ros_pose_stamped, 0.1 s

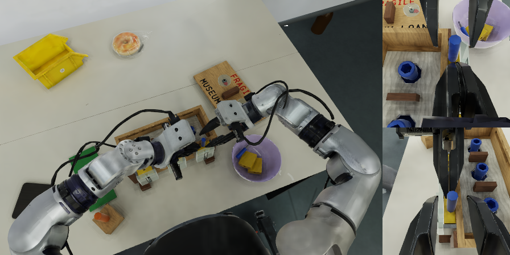R 277 -101 149, -4 87 -49, 100 5 1, 29. L 273 -71 131, 4 -82 -57, -100 -5 0, 0. Camera 82 8 688, 40 -14 -91, -34 -94 0
right_pose: {position: {x: 0.2775, y: -0.1008, z: 0.1495}, orientation: {x: -0.592, y: -0.629, z: -0.351, w: 0.363}}
right_gripper: {position: 0.0293}
left_pose: {position: {x: 0.2733, y: -0.0714, z: 0.1308}, orientation: {x: 0.645, y: -0.610, z: 0.335, w: 0.318}}
left_gripper: {position: 0.0000}

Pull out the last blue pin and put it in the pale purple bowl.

right_pose: {position: {x: 0.2766, y: -0.0978, z: 0.1464}, orientation: {x: -0.591, y: -0.633, z: -0.346, w: 0.361}}
right_gripper: {position: 0.0262}
left_pose: {position: {x: 0.2736, y: -0.0722, z: 0.1278}, orientation: {x: 0.643, y: -0.609, z: 0.337, w: 0.318}}
